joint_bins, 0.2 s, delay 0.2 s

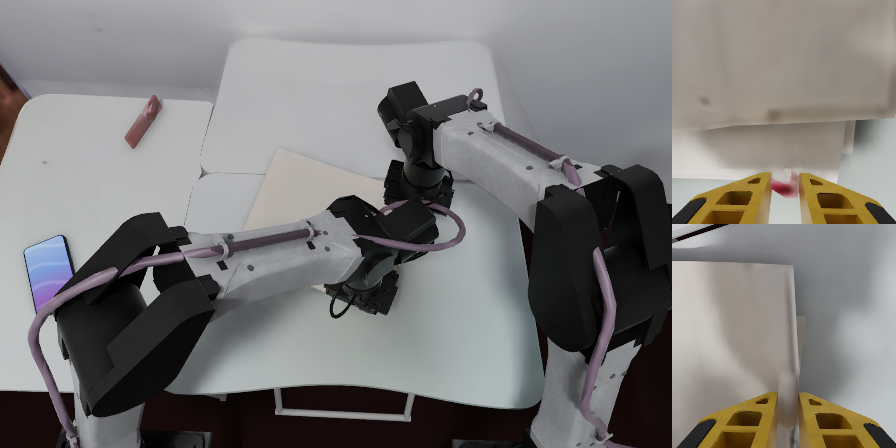R joints 24 118 90 -56 6 40, 382 -123 63, 13 -4 -99, -29 -96 0, 9. L joints -54 116 81 -49 -4 -32, 243 -39 34, 12 -4 -99, -37 -93 -1, 13. Camera -1 -7 713, 48 1 -88, 3 -100 0

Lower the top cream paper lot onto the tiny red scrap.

128 128 128 128 128 128 7 128 129 129 128 128 129 20
